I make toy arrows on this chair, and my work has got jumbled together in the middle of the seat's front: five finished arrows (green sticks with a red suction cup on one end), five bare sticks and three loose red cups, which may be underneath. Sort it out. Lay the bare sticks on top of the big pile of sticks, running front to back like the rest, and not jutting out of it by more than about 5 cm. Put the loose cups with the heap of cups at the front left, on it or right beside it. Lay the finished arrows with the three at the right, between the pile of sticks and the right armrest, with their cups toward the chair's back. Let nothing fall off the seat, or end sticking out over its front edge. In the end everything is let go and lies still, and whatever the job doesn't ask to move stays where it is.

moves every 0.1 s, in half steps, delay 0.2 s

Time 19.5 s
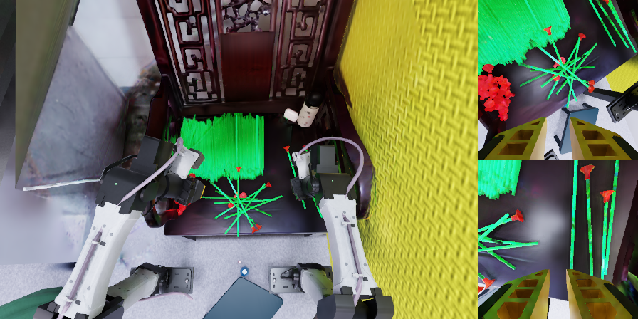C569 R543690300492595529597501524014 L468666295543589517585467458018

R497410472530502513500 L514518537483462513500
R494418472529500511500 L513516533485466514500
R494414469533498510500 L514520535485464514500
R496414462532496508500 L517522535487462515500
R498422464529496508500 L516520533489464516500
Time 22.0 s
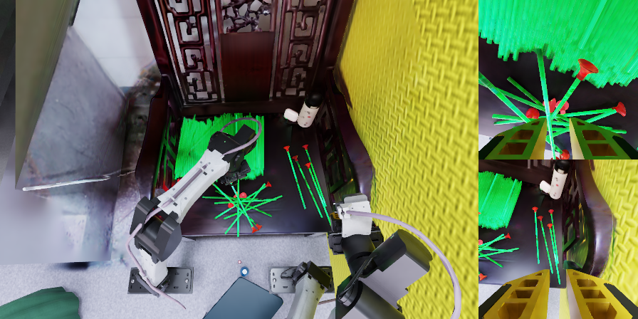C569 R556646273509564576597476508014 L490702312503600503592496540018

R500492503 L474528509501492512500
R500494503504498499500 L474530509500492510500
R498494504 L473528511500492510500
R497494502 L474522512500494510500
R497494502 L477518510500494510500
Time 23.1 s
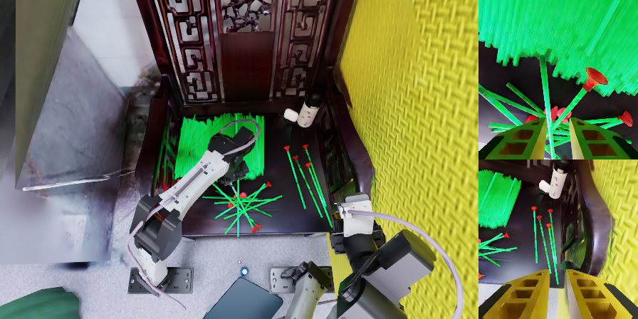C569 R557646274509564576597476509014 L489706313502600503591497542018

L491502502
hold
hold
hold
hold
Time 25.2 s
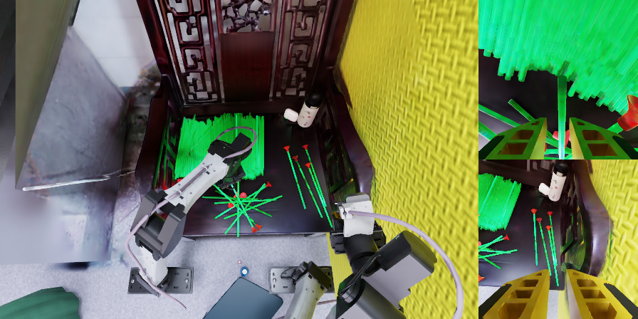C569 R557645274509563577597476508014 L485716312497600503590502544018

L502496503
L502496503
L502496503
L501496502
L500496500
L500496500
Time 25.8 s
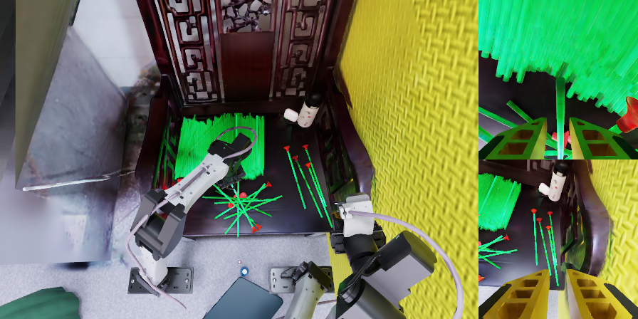C569 R557645274509563577597476508014 L485716312497600503590501544018

L501494502
L501494502
L503494500
L503494500
L503494500
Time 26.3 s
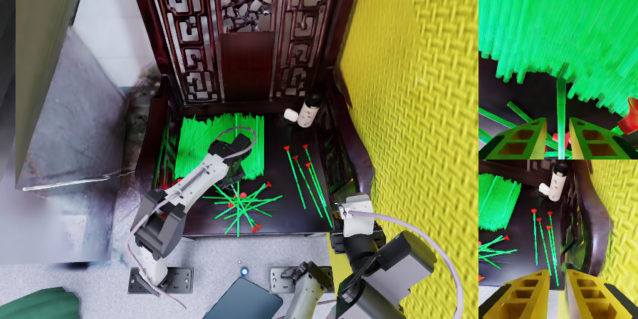C569 R557645274509563577597476508014 L485716312497600503590501544018

L520486503503504498482
L536480505505506496482
L535480506505506496500
L530484507505504496500
L510474507505500496500
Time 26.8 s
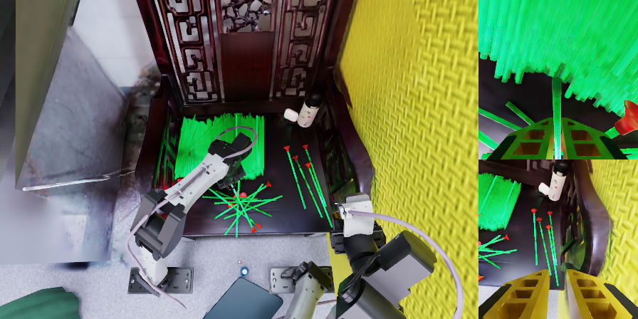C569 R557645274509563577597476508014 L487714314499600505590499543004

L497456515506496495496
L498424514506496495496
L503392513508498494496
L504398509505498496496
L502420503500500500496
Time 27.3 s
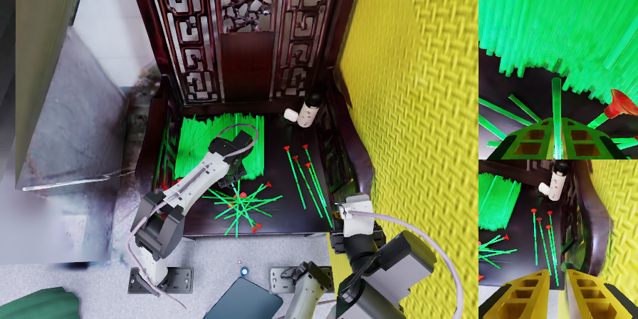C569 R557645274509563577597476508014 L486710313498600503590501543004

L502456503
L505480506
L505494506
L504496505
L504496505
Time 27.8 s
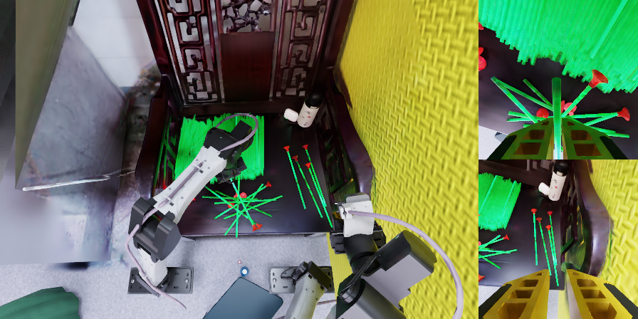C569 R557645274509563577597476508014 L486698313498600503590501543004

L504496505
L504498505
L502502503
L501506502
L501506502
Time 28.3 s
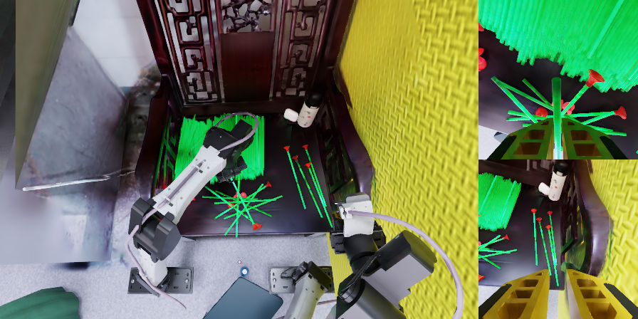C569 R557645274509563577597476508014 L486697313498600504590500543004

L500506500
hold
hold
hold
L521494494503516498496
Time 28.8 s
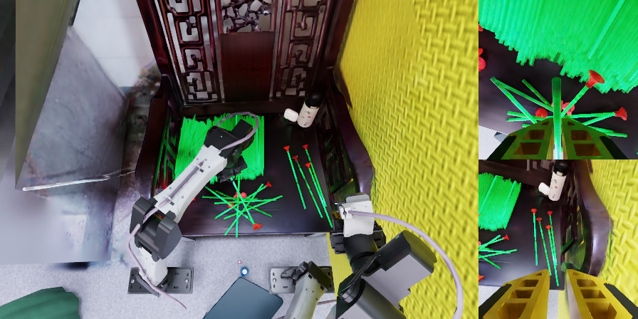C569 R557645274509563577597476508014 L486698313498600504590500543004

L543488490505534496496
L552486485506548495496
L557488482505556496496
L551494478503558498496
L549496482503560498496
L548498481502562499496
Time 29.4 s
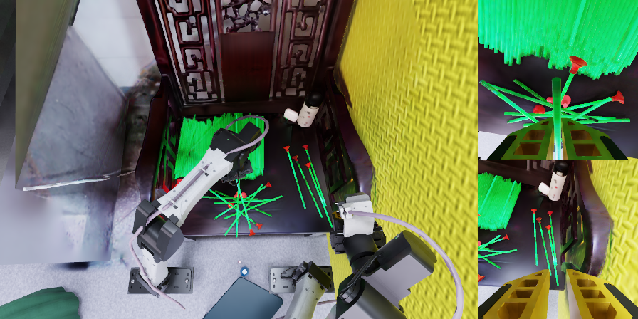C569 R557645274509563577597476508014 L493696311500600506598499520004

L548498481502562499496
L547498479502562499496
L547498476502562499496
L547498476503560498496
L547500476503560498496
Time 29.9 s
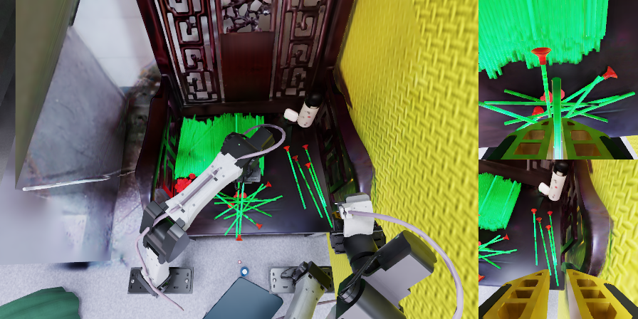C569 R557645274509563577597476508014 L499696309502600507599499488004

L549498478503560498496
L551498481503560498496
L551498481503560498496
L549500478503560498496
L547500476503560498496
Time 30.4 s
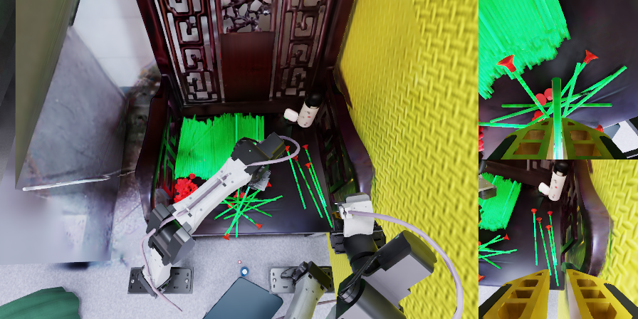C569 R557645274509563577597476508014 L507696306503600508587501451004

L550500477503560498496
L551500478503560498496
L550500477503560498496
L549500475504560499496
L549500475504560499496
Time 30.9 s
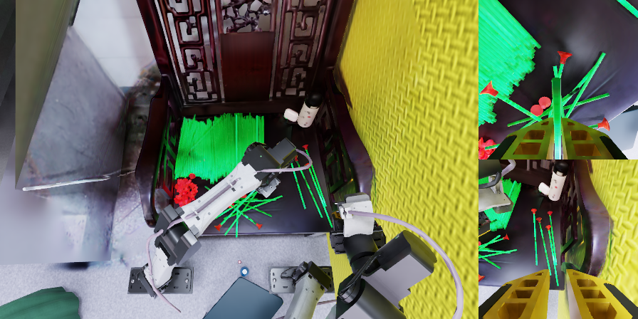C569 R557645274509563577597476508014 L513696303505599509567503426004

L549502475506560498496
L546502475504560499496
L547502476504560499496
L550502477506560498496
L548504474504560499496
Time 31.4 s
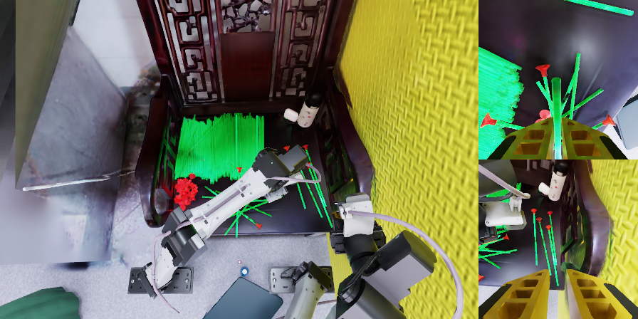C569 R557645274509563577597476508014 L521697300508599510534507406004

L546504475507560500496
L547506476507560500496
L547506476507560500496
L549506478507560500496
L547506476507560500496
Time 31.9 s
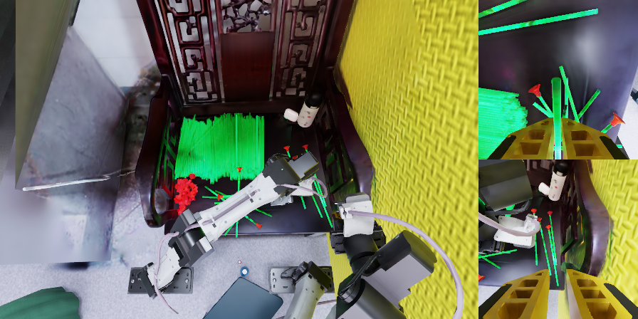C569 R557645274509563577597476508014 L528698297510599511500511401004

L547508476509560498496
L547508476509560498496
L547510476510560500496
L547510476508560501496
L545512476508560501496
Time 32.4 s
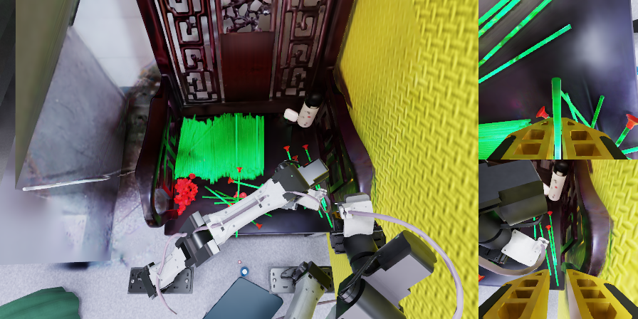C569 R557645274509563577597476508014 L535700295512599511469515406004

L543514477508560501496
L540516477510560500496
L543516477510560500496
L539520475510560503496
L539526475510560503496
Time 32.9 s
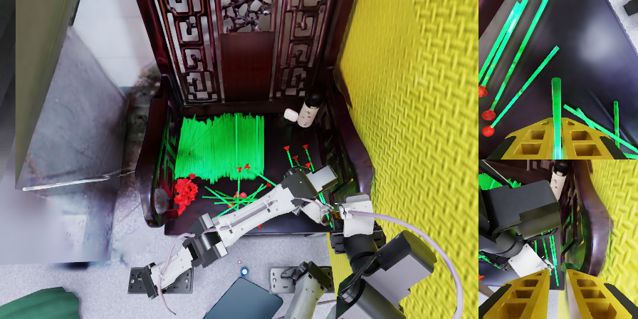C569 R557645274509563577597476508014 L542703292516598512436520426004

L533536474509560506496
L523540475508558507496
L513536475503544508496
L511540474504544509496
L512544476504546509496
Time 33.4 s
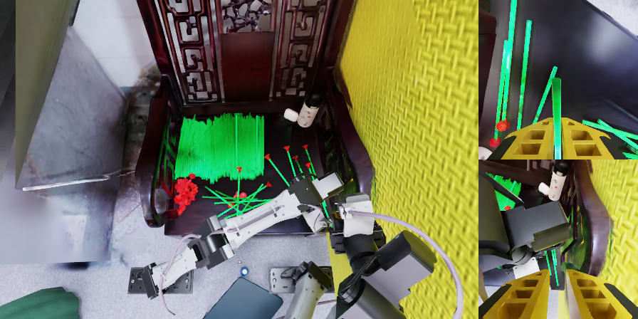C569 R557645274509563577597476508014 L547707290517598513416522450004

L510542477503538508496
L507542477500532507496
L506538478499524506496
L506538478499522506496
L505540476499520506496
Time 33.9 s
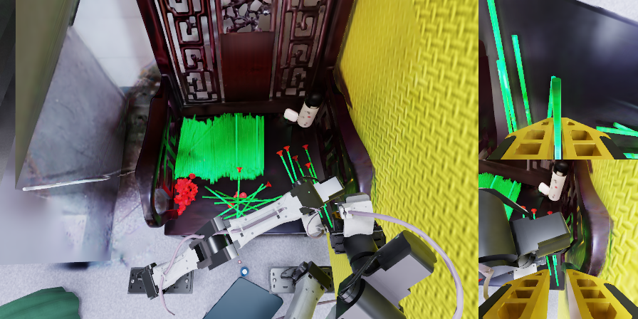C569 R557645274509563577597476508014 L549711290518597514407521471004

L505540476499520506496
L503540475499520506496
L503534478498516504496
L500528477496510505496
L499522478496508505496
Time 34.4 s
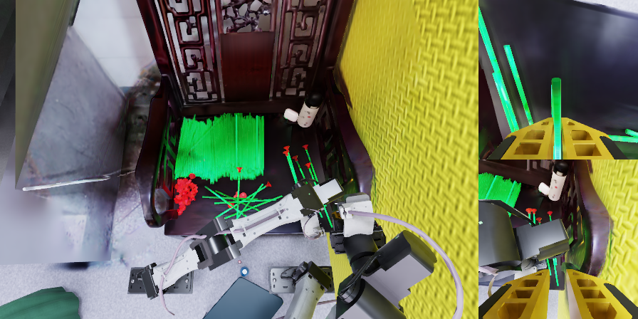C569 R557645274509563577597476508014 L550715289518597514404521480004

L500520480495506504496
L500520480497506502496
L500520480497504502496
L501516482
L503506488
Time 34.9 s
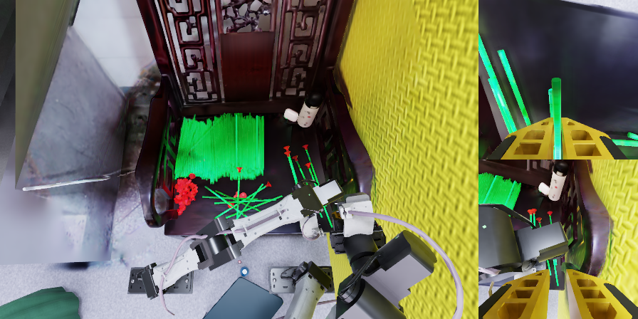C569 R557645274509563577597476508014 L550717288517598513404520482004

L501502494
hold
hold
hold
hold
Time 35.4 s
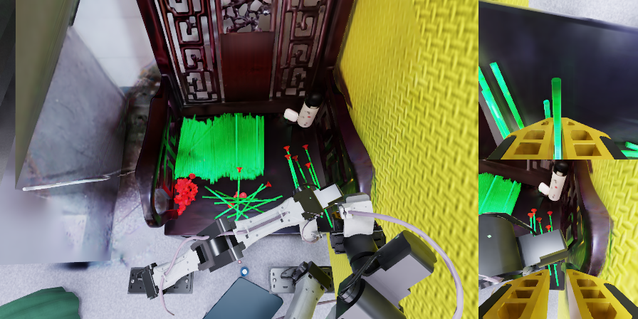C569 R557645274509563577597476508014 L550718287517598513403519483004

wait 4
L500496503
hold
L499506506
L497516510500498500496
L496520511
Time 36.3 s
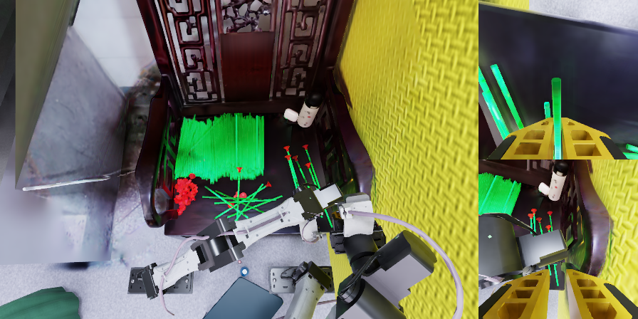C569 R557645274509563577597476508014 L550718286517598512403519483004

L493520510
L493522513498496501496
L489522516
L491522517
L489526516
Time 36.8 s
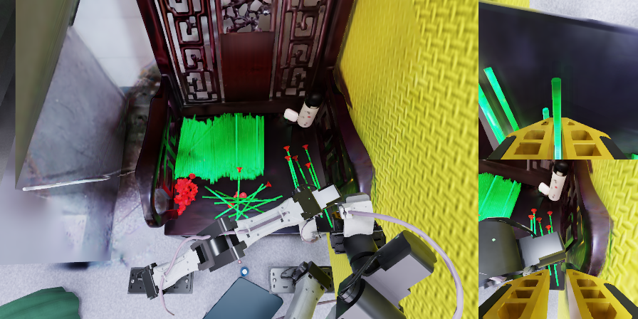C569 R557645274509563577597476508014 L550721287518598512404520483004

L491522512
L492518509
L493514508
L493514508
L493514508
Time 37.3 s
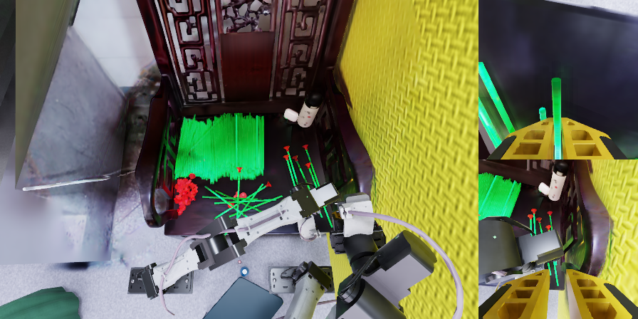C569 R557645274509563577597476508014 L550722288518597512404521482004

L493514508
L494514505
L495512504
L498508501
hold
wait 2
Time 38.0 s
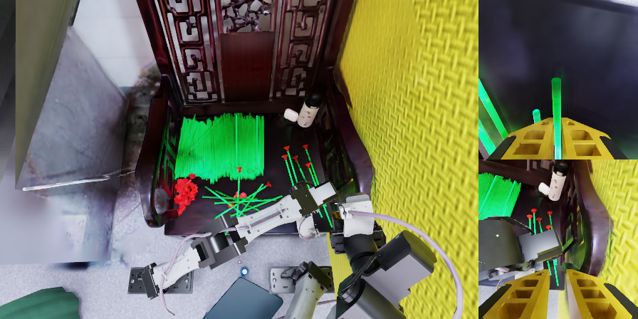C569 R557645274509563577597476508014 L549724289517598512404519481004

hold
L500498500500498500514
L500498500500498500514
L500498500500498500510
hold
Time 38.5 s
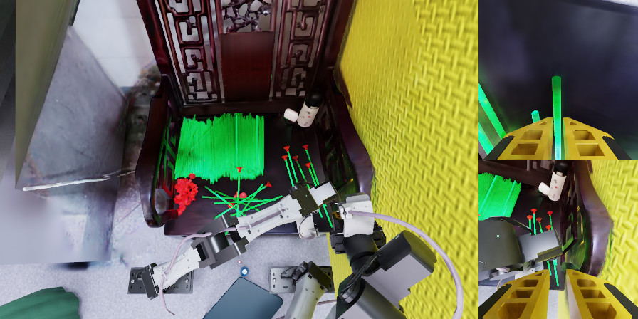C569 R557645274509563577597476508014 L549724289518598512404520481016

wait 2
L508466504504498495500
L517432509507498490500
L512414509507498490500
L510400510507498487500
L476416501502486493500
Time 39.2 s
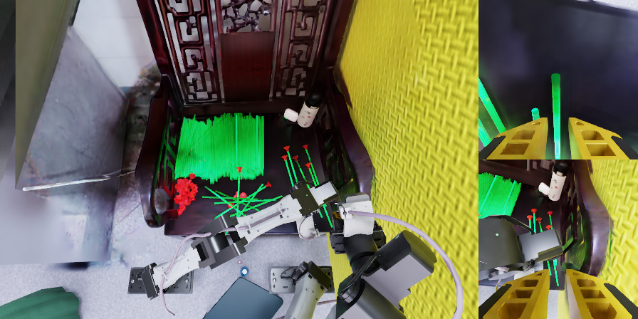C569 R557645274509563577597476508014 L549721289517598512404519481017

L452420496499474496500
L445426497498472494500
L436436496498466497500
L427448493496460498500
L441454492496466498500
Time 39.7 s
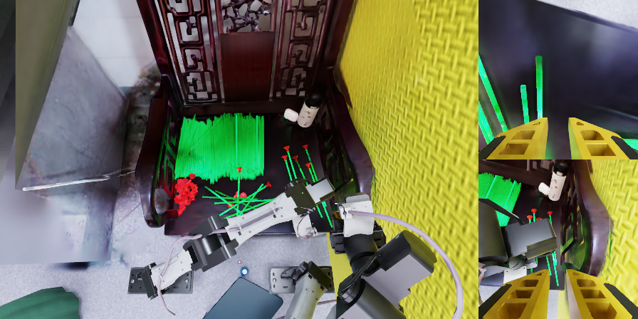C569 R557645274509563577597476508014 L540715288512599510406515470017

L440454493498464497500
L431454492498460497500
L441458492498466497500
L440458493500462497500
L431464489499460498500
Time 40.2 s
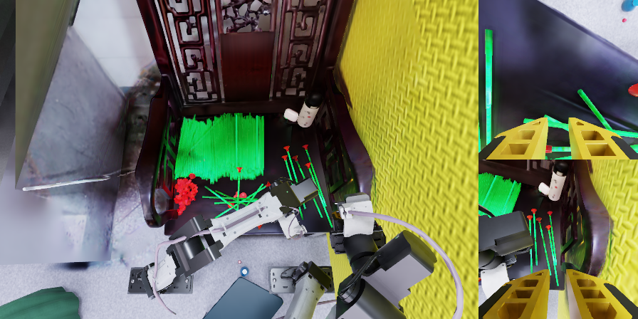C569 R557645274509563577597476508014 L526713286505600507413508451017

L440466491500466500500
L438468495502464499500
L428472492501460502500
L438474495503466500500
L442478497504468499500
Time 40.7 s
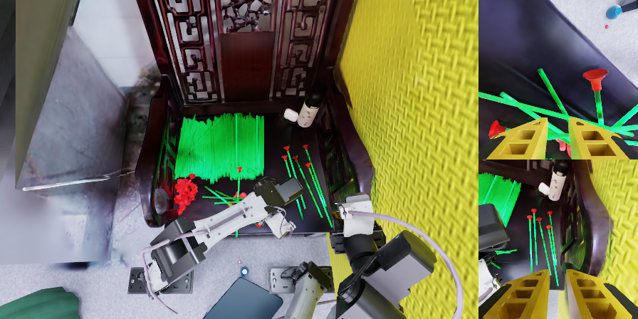C569 R557645274509563577597476508014 L511712283499600503428501431017

L442484494504472499500
L454484495506478498500
L476494501506486498500
L492504506506494495500
L496510505505496496500
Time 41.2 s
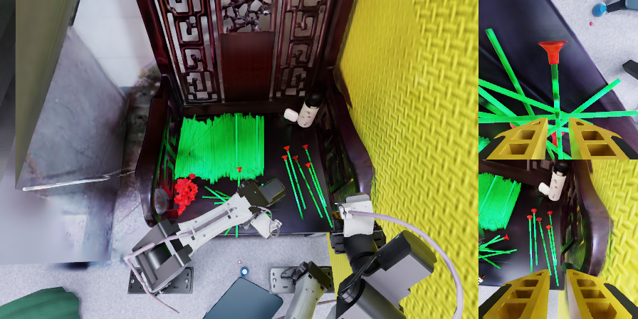C569 R557645274509563577597476508014 L500713281494600500439497421017

L494512502
L497510502504498499500
L496506501
L497508502
L497512502
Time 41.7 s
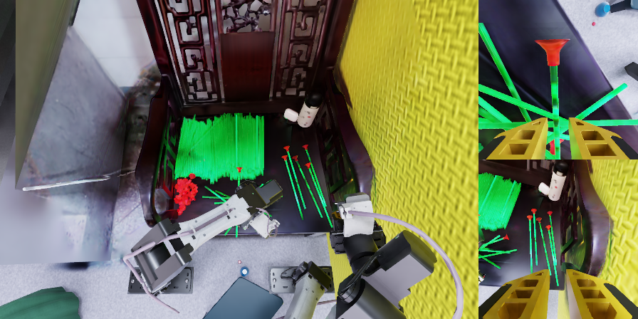C569 R557645274509563577597476508014 L500717281495600501440498420017

L497514502
L497516502
L497514502
L496510501
L497504502
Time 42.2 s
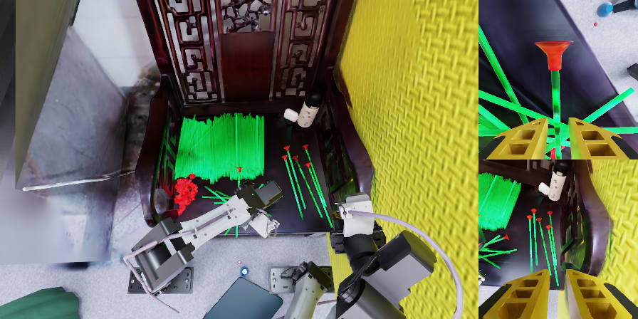C569 R557645274509563577597476508014 L500719281495600502440499420017

L497502502
L497502502
hold
hold
hold
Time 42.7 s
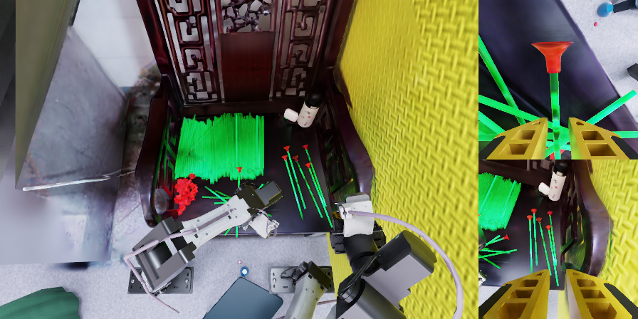C569 R557645274509563577597476508014 L499720281495600501440498420017

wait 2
L501496502
L503496500
L503496500
L502496499
L510490507502500496483
L521482514504500495483
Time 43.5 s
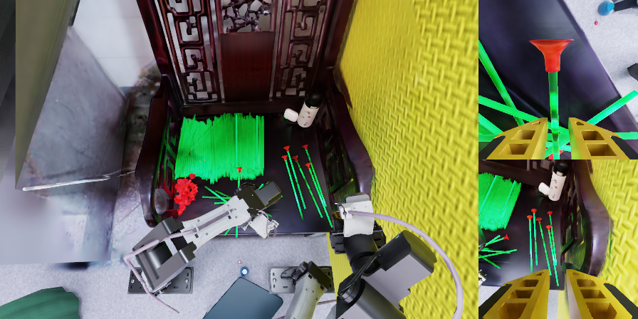C569 R557645274509563577597476508014 L499720281495600502441498419017

L518482514504500495500
L519484515504500495500
L516470511504500492500
L517452512506500491496
L514420512506500491496
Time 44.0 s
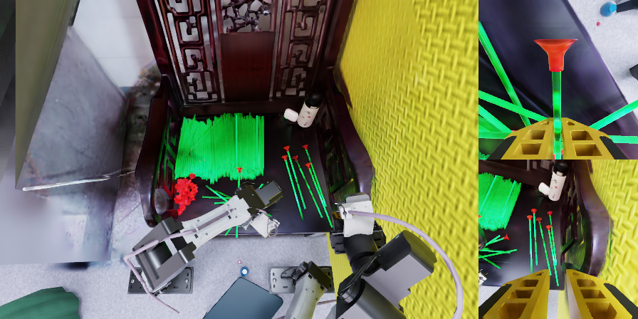C569 R557645274509563577597476508014 L500719282496600503441500419004

L513388510507500490496
L509390508505500494496
L502410503503500498496
L502448503
L506470505
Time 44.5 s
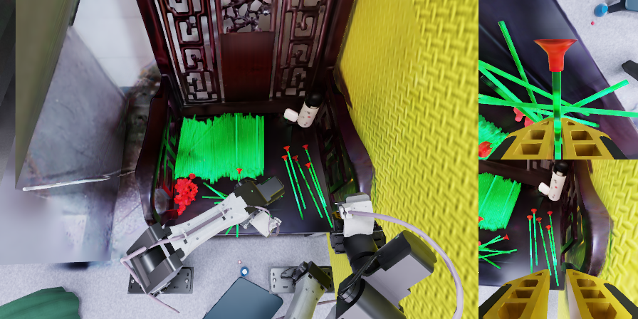C569 R557645274509563577597476508014 L499707281494600502441498419004

L509476508504500495496
L508476507504500495496
L508476507504500495496
L508476507504500495496
L508480507
L505486504
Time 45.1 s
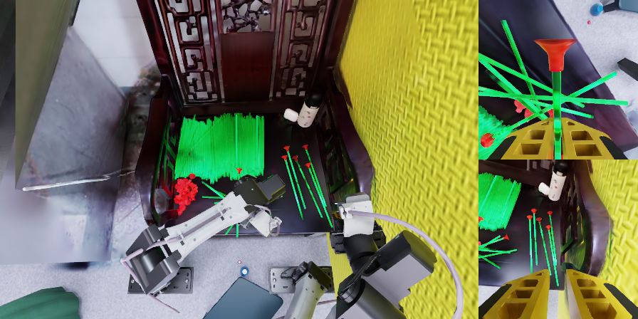C569 R557645274509563577597476508014 L499703281494600502441498419004

L501490502
L500494500
hold
hold
hold
